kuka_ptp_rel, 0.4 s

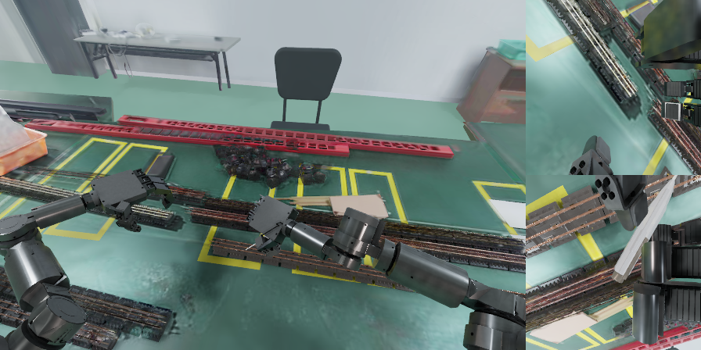R joints -66 97 -151 75 154 27 12, 511 -28 68, 17 -28 -94, -94 -32 -7, 0, tips -60 -81 123, -62 -100 124, -32 -85 75, -6 -90 64. L joints -111 -94 -144 77 -60 -95 -73, 545 350 122, -7 3 -100, 93 -35 -7, 89, tips -60 65 140, -78 164 130, -57 191 129, -11 105 32. Torso joints 17. Base. Camera 57 1 697, 75 0 -66, 0 -100 0

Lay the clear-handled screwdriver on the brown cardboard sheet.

R: PTP_REL {A1 2.58, A2 -1.06, A3 -1.54, A4 3.62, A5 3.53, A6 3.72, A7 -0.70}
L: GRIP(89.8)
